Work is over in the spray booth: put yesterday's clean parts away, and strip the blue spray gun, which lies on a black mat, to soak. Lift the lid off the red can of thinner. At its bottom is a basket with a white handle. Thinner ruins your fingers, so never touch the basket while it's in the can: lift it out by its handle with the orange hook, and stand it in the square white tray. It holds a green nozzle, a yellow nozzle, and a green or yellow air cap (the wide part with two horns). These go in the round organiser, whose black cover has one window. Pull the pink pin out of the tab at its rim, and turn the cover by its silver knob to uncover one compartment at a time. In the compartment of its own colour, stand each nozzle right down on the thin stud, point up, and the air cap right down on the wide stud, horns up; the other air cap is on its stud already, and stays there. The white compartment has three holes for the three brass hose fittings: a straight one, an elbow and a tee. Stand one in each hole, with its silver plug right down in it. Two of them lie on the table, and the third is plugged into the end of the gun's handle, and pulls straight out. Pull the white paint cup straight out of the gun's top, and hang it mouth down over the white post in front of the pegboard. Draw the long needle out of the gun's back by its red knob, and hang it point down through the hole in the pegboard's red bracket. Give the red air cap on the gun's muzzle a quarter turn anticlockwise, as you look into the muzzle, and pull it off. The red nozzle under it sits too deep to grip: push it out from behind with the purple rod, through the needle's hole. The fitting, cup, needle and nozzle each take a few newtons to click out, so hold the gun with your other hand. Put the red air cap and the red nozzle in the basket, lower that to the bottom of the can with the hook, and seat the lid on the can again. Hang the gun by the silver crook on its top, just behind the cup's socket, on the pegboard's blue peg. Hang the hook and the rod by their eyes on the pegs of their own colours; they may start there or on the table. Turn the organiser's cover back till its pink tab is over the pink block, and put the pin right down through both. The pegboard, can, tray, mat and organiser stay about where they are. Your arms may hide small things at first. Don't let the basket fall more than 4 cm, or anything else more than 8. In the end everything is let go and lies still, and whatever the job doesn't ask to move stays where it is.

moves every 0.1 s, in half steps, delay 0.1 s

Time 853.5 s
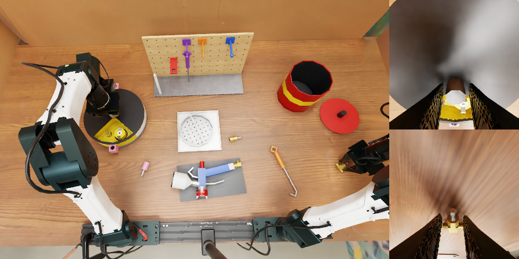C570 R629698285480598490545500411031 L424685331501600499600499508037

R496504497
R494504497 L501504497
R495504496 L501504497
R494504497 L500504496
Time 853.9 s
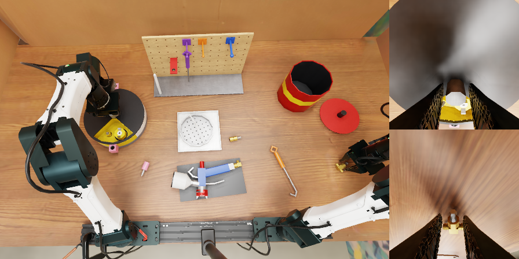C570 R630698285481598490545500411031 L424685331501600499600499508037

R494504497 L502504495
R496502497 L502504495
L502504495
L500502496
